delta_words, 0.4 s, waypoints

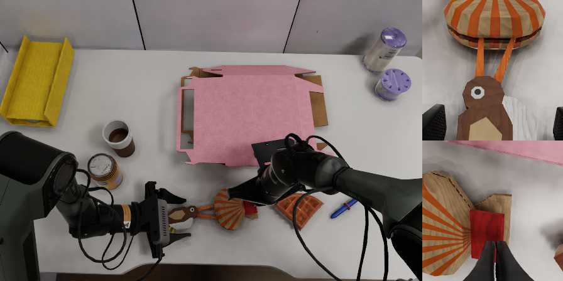R 108 806 213, -17 98 -3, 97 18 19, 0. L -57 840 178, 81 57 13, 17 -2 -99, 73. Camera 863, 1 91 40, 100 -1 0

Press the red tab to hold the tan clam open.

R down 4 near 3 tipnear 1 L right 1 away 1 tipaway 1 close 1
